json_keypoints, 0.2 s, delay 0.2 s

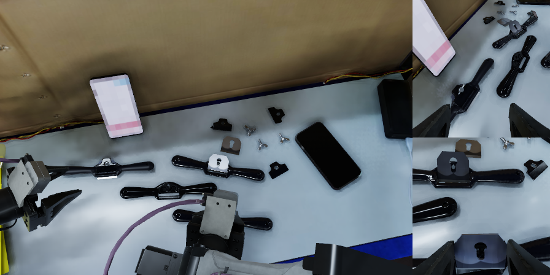R 250 -12 48, 67 -38 -64, -41 -91 11, 43. L 354 269 111, 36 -82 -44, -92 -40 1, 49. Camera 112 50 739, 41 -8 -91, -19 -98 0
{"right": {"points": [169.2, 33.6, 123.9, 262.9, 17.1, 44.3, 237.3, -40.2, 51.0]}, "left": {"points": [310.6, 367.5, 163.4, 321.7, 254.7, 110.9, 385.3, 282.6, 110.4]}}

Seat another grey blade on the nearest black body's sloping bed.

{"right": {"points": [171.3, 37.1, 112.5, 265.0, 14.2, 35.4, 240.5, -38.4, 43.4]}, "left": {"points": [310.7, 367.4, 163.5, 321.7, 254.6, 110.8, 385.3, 282.4, 110.4]}}
